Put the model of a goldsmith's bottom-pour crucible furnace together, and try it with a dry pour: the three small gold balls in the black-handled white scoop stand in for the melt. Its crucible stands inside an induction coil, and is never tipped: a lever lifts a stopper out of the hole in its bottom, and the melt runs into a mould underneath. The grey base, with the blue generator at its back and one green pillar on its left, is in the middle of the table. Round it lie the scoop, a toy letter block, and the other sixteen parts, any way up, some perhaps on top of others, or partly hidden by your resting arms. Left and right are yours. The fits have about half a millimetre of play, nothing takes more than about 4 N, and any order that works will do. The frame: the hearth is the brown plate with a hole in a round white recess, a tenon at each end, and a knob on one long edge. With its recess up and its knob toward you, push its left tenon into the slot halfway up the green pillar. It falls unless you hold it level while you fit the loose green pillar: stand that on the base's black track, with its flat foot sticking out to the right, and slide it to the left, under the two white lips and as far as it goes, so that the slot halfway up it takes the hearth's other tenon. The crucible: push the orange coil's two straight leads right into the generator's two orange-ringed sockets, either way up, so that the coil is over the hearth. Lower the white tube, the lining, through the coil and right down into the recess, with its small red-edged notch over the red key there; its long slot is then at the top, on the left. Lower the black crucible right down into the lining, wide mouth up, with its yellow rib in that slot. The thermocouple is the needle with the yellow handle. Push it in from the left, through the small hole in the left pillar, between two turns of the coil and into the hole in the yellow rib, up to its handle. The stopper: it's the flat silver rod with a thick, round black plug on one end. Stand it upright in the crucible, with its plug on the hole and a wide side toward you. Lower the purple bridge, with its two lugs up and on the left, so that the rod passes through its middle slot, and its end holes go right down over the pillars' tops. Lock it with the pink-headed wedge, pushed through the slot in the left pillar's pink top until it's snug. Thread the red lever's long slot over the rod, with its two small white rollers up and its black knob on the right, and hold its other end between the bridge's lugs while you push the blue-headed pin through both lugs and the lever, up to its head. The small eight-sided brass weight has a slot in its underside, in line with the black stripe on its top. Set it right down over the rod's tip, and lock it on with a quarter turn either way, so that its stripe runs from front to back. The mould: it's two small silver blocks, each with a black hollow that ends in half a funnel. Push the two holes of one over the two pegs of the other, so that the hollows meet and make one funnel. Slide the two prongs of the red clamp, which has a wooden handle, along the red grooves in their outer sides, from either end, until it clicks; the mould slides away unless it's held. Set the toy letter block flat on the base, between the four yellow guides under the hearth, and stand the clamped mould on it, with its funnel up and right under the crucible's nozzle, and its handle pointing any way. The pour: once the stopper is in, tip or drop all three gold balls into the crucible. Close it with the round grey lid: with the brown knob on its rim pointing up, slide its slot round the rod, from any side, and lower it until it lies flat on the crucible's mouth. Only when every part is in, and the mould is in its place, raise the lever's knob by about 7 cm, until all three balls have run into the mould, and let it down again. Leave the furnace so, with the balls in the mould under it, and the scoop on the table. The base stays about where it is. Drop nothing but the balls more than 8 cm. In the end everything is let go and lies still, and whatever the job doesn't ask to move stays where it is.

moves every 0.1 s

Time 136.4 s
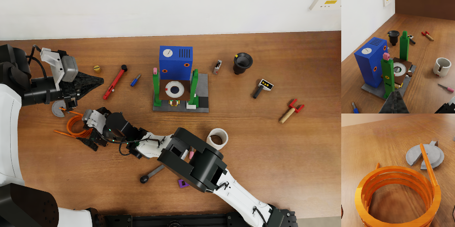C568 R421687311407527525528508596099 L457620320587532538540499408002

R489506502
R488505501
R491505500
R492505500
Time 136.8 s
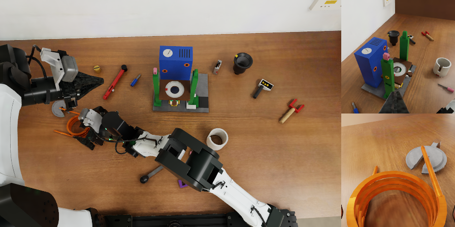C568 R418687312407527525528508596099 L457620320587532538540499408002

R492506500
R492506501
R494505499
R496505498
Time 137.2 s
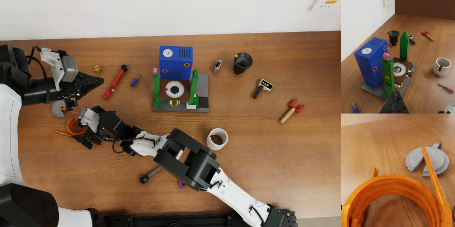C568 R416688313407527525528507596099 L457620320587532538540499408002

R496504498
R497504498
R498504498
R499505498
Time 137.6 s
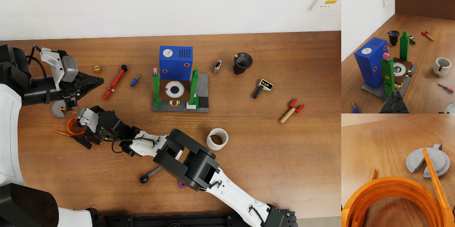C568 R415688313407526525528507596099 L457620320587532538540499408002

R499505498
R499504498
R499504498
R499502499499500500460
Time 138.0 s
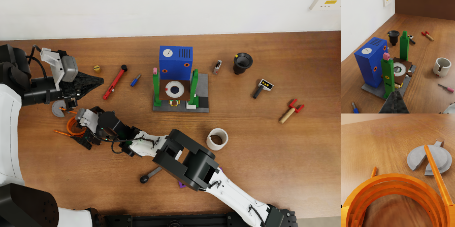C568 R415689313407527525528508596090 L457620320587532538540499408002

R500500500500500500460
R500500500500500500460
R500500500500500500460
R500500500500500500460
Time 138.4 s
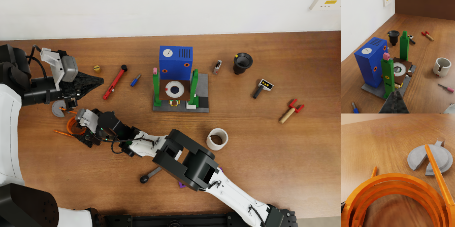C568 R415689313407527525528508596082 L457620320587532538540499408002

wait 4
L497503499499498502500
L494507498498496504500
L486513495495490507500
L481518492492485510500
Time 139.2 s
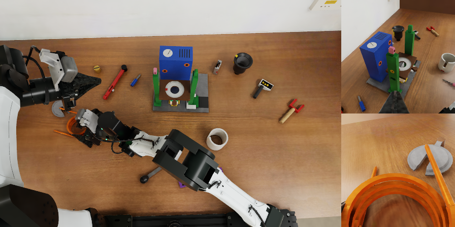C568 R415689313407527525528508596082 L453623321583536542545501411002

L477520488489481511500
L476520488489479512500
L473521489489477511500
L472522489488475509500
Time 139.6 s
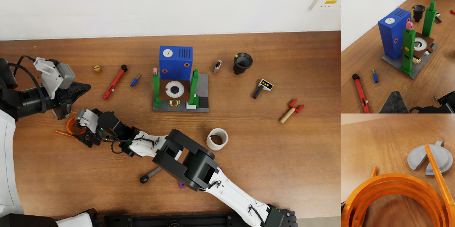C568 R415689313407527525528508596082 L445628319567549555562504421002

L470521489489474508500
L470520489490473507500
L469518489492473506500
L469517489493472505500
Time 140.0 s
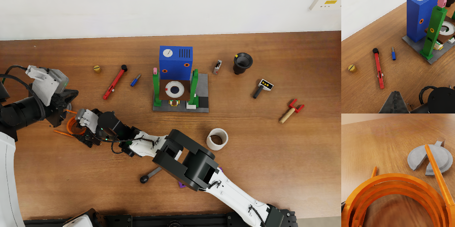C568 R415689313407527525528508596082 L435632317547557567579507439002

R500494500 L468515488495472504500
R501488500 L468514487496471503500
R501478500 L468512486497471502500
R501468500 L468511486498471501500
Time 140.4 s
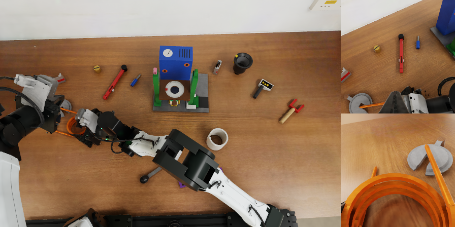C568 R415689313407529525528509595082 L425634314524559577592512463002

R500465499500500501490 L467510485499471500500
R498463499501500503490 L467510484500471500500
R490451496498501508490 L468508483501471499500
R484438493495501512490 L469507482503471499500
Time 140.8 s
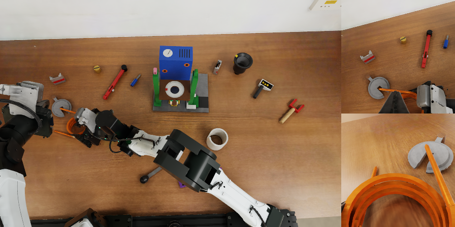C568 R415688312408532524529513595082 L415634310501557582598515489002

R484438494496501512490 L478507486502478499500
R482427494496501514490 L481507485502480498500
R482420496495502515490 L480506485503480498500
R487424499497502514490 L485506487502485498500
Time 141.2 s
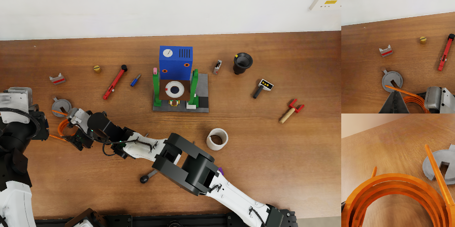C568 R410683308407529522529523593082 L409634307486554583599514508002

R487422499498502515490 L487505488502486499500
R491417500498503515490 L485505488504485499500
R495426502499503513490 L488505489503487499500
R497419501499504513490 L486505486504485499500
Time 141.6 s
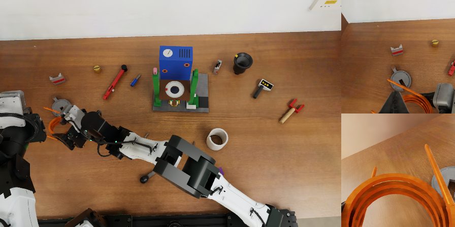C568 R407675307406524523530530591082 L406634305476551583597514519002

R498426502501503512490 L490505489503488499500
R498424502501503512490 L489506488503488499500
R507420508503506511490 L486504487504486499500
R508428508504505510490 L489505488503488499500
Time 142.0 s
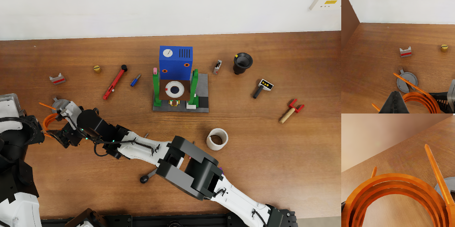C568 R406666308406521526532533589082 L402633303468547582595513529002

R516423512506508509490 L488504486504487498500
R524427515506510507490 L486503485505486499500
R524440514505509506490 L488505486504487499500
R530443516506511505490 L489504485505486499500
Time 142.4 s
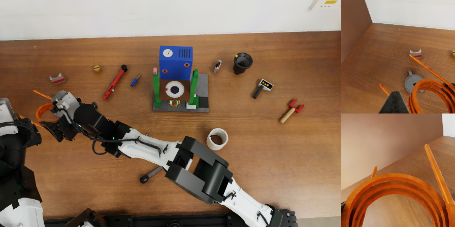C568 R409652310407516533536532588082 L399632300460543581591512539002

R535447517506512503490 L487504484506485498500
R540444519507514502490 L485503481508483498500
R535446518507512503490 L487504484506486498500
R539444519508513503490 L488505484506486498500
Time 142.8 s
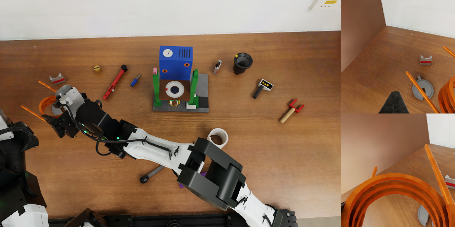C568 R416644312411515542545530584082 L396631296450538578586508551002

R544448519508514502490 L488505483507486499500
R549449519508515501490 L487504480508484498500
R541454517507512502490 L490505483506487498500
R543453515507512502490 L491505486505489498500
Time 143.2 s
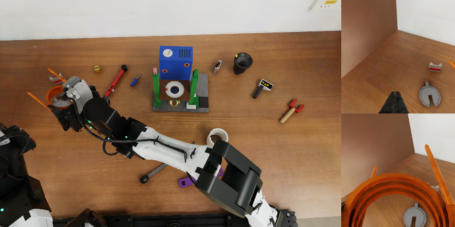C568 R424635316416513552554526580082 L393630293442533575580504560002

R547456513507513501490 L493506488504490499500
R553455513507515500490 L493506488504491499500
R545458513507513501490 L495506490504492499500
R547458512507513501490 L497506492503494499500
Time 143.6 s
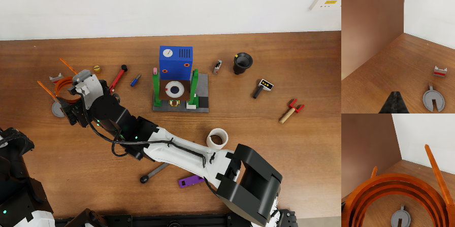C568 R433628317421512560561524576082 L391630291438530572577502564002

R551462510507513500490 L498507493502496499500
R557464509507515500490 L499507494501497499500
R548466509506512501490 L499507495501497499500
R550465507506513501490 L500507496
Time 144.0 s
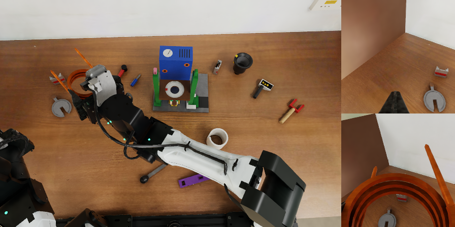C568 R445621319429510569570521569082 L391631290437530571575501566002

R553469506506513500490 L499505496
R559470505506515499490 L499503498
R550472505506513499490
R551473504506513499490
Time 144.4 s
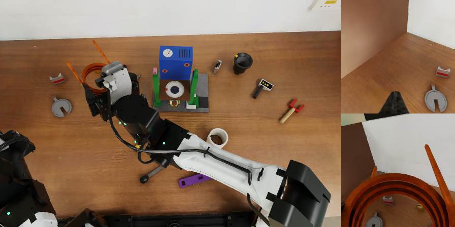C568 R456615320436508577577518562082 L391632289436530571574500567002

R554477502505513499490
R561478501505515498490
R552478502505513499490
R552478500505513499490
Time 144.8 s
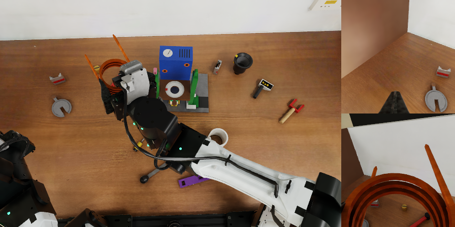C568 R467611319445507583583515554082 L391632289436530570574500567002

R555483499505514499490
R559487498504515498490
R552486499504513499490
R547487498504512499490
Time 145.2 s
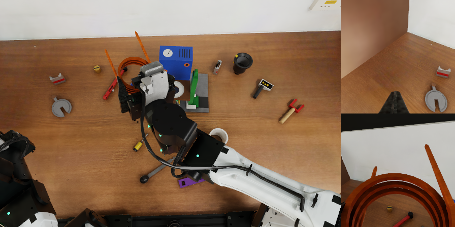C568 R479608318454505589588514545082 L391632289436530570574500567002

R543491498504510498490
R541495498503510498490
R537494498503509498490
R533494498503508498490
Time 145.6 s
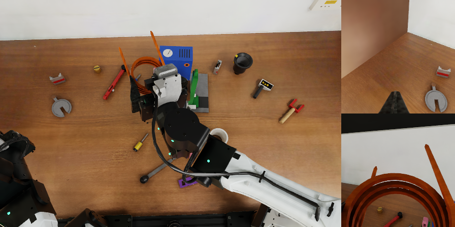C568 R486607317460504592591512539082 L391632289436530570574500567002

R530495498502507498490
R529496498502506498490
R528496498502506499490
R527495498502506499490
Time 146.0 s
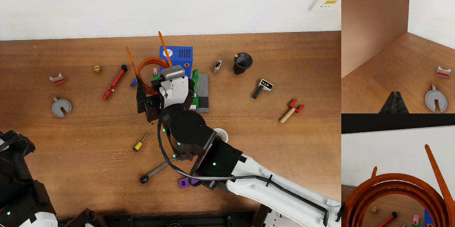C568 R490606317464504593593512536082 L391632289436530570574500567002

R527496499502505499490
R524496499502505499490
R521497499502504499490
R518497499502503498490
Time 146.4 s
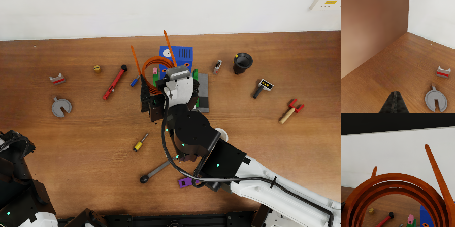C568 R492606317466503594593511534082 L391632289436530570574500567002

R517498499502503498490
R517497499502503499490
R517497499502503499490
R513496499
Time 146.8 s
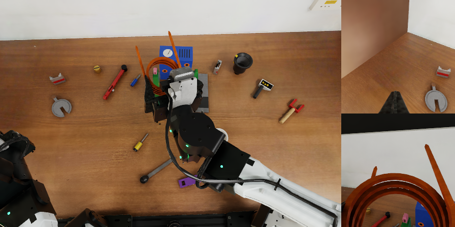C568 R495606317467503594594510532082 L391632289436530570574500567002

R508497500
R503500500
hold
hold
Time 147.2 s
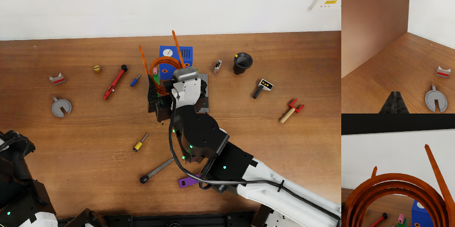C568 R496605317468502595594509532082 L391632289436530570574500567002

hold
R515500497500503500490
R529500493501507499490
R542499491501511499490
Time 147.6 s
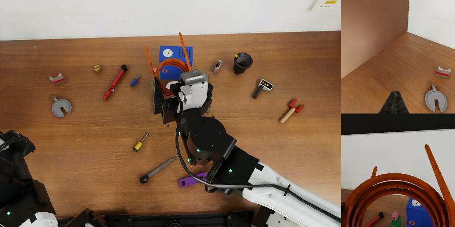C568 R502605315471502596595509528082 L391632289436530570574500567002

R533498493501510499490
R530509497499511498490
R529521499497512497490
R516534505494511496490
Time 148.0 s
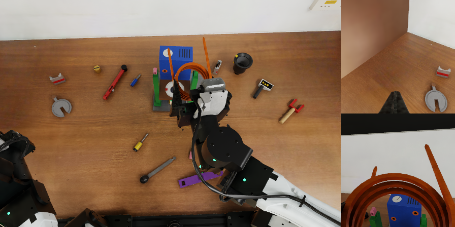C568 R512608314482502598598507517082 L391632289436530570574500567002

R502537510494509497490
R490540514493506498490
R484549516491504497490
R483550514491504498490
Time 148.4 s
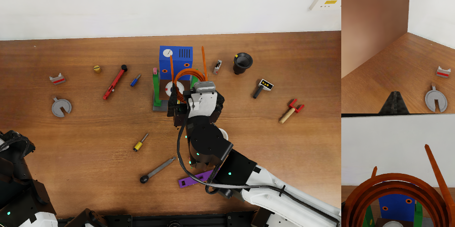C568 R510619317489509599599504511082 L391632289436530570574500567002

R483547513492504499490
R487537510494503500490
R488538508494503500490
R488540508494503500490
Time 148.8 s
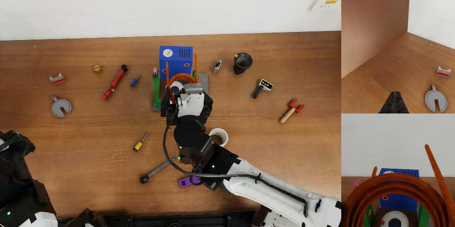C568 R507630321493514599600503507082 L391632289436530570574500567002

R487549509492504499490
R489541506493503499490
R491539505494504499490
R492539505495504500490
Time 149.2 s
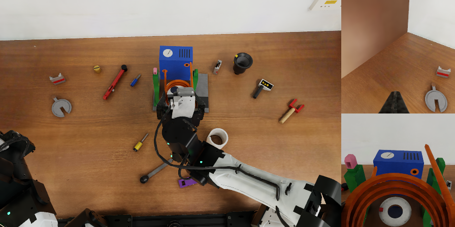C568 R505642323497521598600500503082 L391632289436530570574500567002

R492543506495504499490
R492541504495504499490
R495537503495504499490
R496531501496504500490
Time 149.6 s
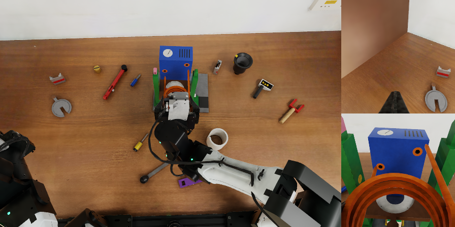C568 R504654324500526597600498500082 L391632289436530570574500567002

R495525501497503501490
R496517501499503501490
R496512500
R496509499
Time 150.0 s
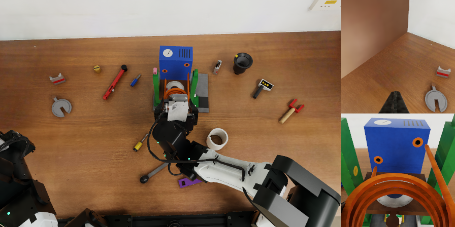C568 R504657325502526596600498498082 L391632289436530570574500567002

R496508499
R495509499
R495509499
R495506499
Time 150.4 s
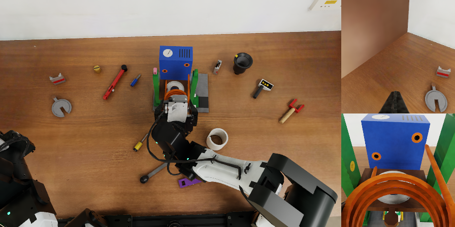C568 R504659325503527596600497497082 L391632289436530570574500567002

R495501499
R496498500
R497497501
R498497501
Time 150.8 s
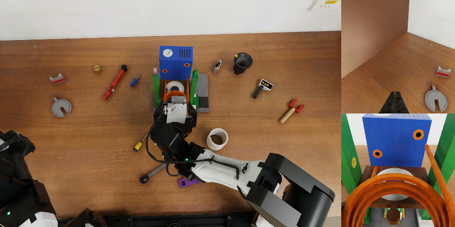C568 R503660324503528596600498497082 L391632289436530570574500567002

R498496501
R498497501
R498498501
hold
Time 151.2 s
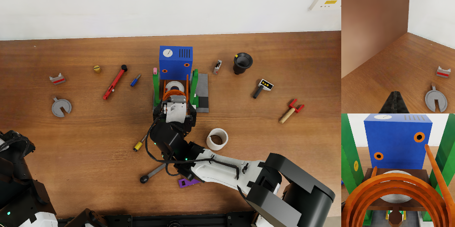C568 R503659325503527596600498497082 L391632289436530570574500567002

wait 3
R501500503
R501500505
R502501509
R502501512
